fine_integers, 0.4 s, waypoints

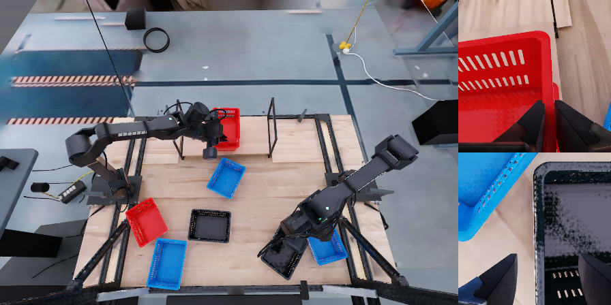R -177 -226 106, -21 0 -98, -79 59 17, 34. L 163 31 178, 11 -76 -65, -98 3 -20, 5. Camera -258 14 916, 44 0 -90, -1 -100 -1
-17691,-22645,10642,13287,-26327,-1487,3365,16262,3144,17769,16535,-18699,9718,526

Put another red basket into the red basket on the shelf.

-17737,-22579,10000,13270,-26365,-1527,3410,16387,3121,17217,16606,-18631,9750,0
